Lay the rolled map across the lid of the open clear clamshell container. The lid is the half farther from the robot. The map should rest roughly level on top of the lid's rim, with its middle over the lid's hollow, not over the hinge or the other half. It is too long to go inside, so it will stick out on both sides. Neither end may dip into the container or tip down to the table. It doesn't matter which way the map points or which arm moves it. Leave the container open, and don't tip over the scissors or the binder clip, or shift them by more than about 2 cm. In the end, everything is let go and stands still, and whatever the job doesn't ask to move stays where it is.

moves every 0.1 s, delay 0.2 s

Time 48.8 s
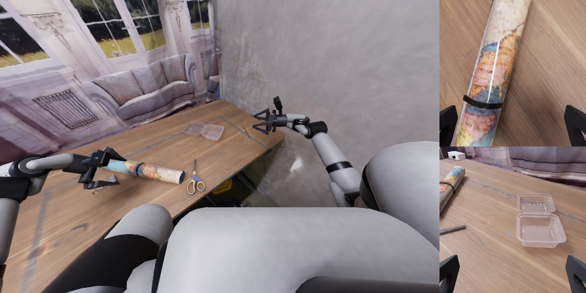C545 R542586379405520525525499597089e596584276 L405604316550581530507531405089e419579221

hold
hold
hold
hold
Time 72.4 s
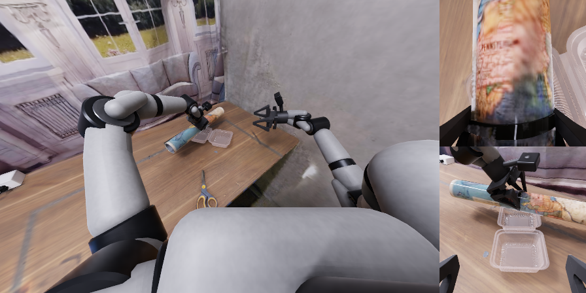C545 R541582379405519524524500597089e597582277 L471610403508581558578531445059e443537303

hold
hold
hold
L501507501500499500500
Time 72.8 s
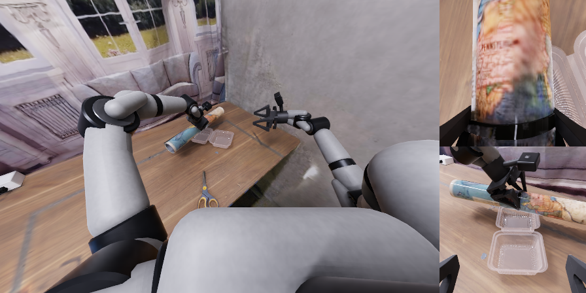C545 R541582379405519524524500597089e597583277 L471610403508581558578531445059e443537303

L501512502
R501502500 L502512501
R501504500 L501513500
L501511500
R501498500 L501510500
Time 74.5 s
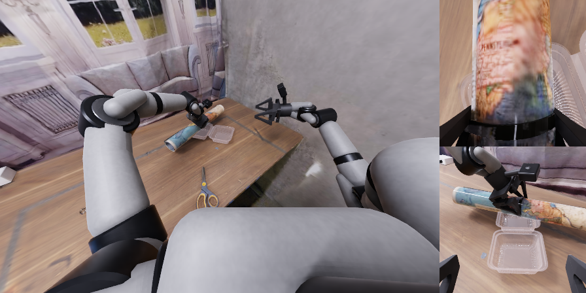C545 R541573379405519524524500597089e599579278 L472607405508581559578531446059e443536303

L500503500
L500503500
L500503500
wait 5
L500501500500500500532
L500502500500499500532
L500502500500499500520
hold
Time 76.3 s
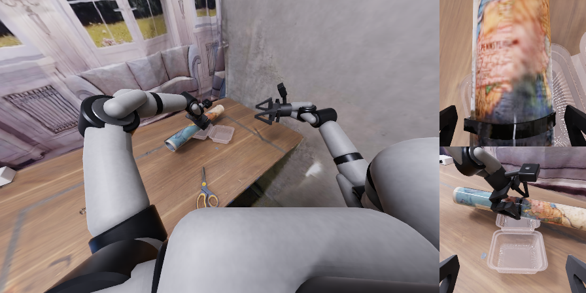C545 R541573379405519524524500597089e599579278 L472607405508580559579531447089e443536303

L495455478e478465481
L494457478e481465481
L493460481
L495478490
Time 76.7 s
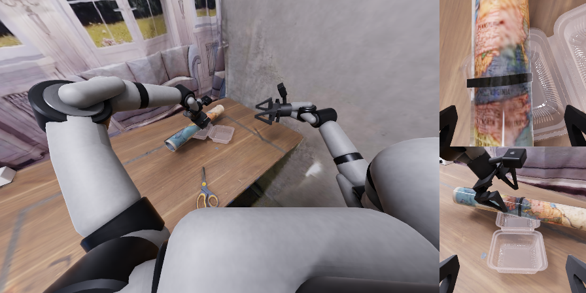C545 R541573379405519524524500597089e599579278 L472596394508582557578531446089e436528297

L500492497
hold
hold
hold
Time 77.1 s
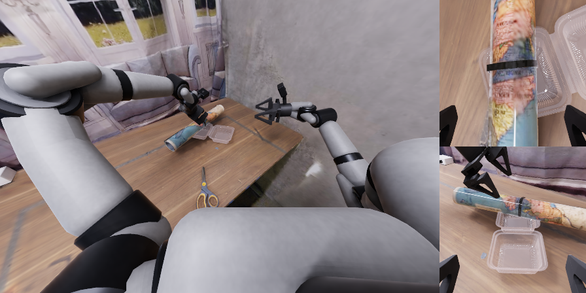C545 R541573379405519524524500597089e599579278 L469588391507581559579531447089e432522293

hold
hold
hold
hold
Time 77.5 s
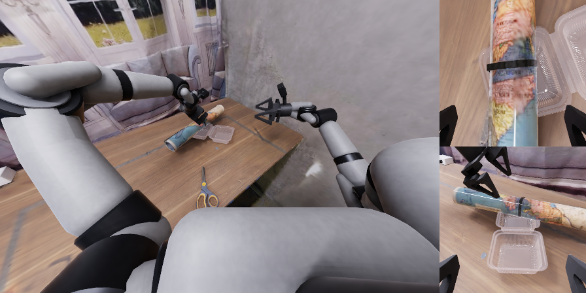C545 R541573379405519524524500597089e599579278 L470588391507581559579531447089e432522293

hold
hold
hold
hold
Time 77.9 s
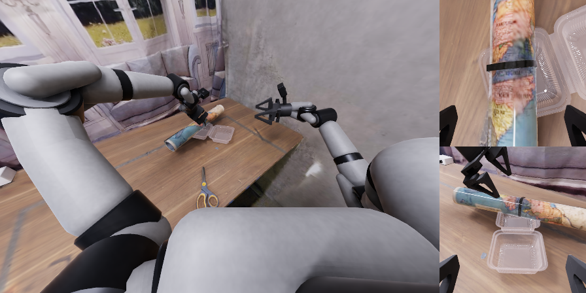C545 R541573379405519524524500597089e599579278 L470588391507581559579531447089e432522293

hold
hold
hold
hold
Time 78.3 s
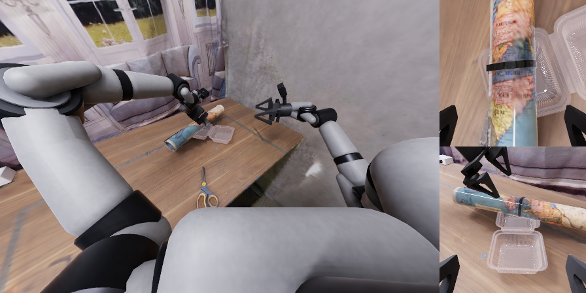C545 R541573379405519524524500597089e599579278 L470588391507581559579531447089e432522293

done
